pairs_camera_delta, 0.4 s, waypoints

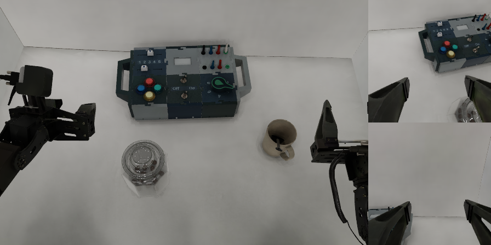R 285 -26 564, 1 -88 47, 100 -1 -4, 66. L -221 -33 660, 19 -41 89, 98 12 -16, 66. Camera 869, 0 -47 -88

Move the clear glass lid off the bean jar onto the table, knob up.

L: position x=+71 y=+34 z=+36 rotation rx=-26.5 ry=-2.3 rz=+10.9
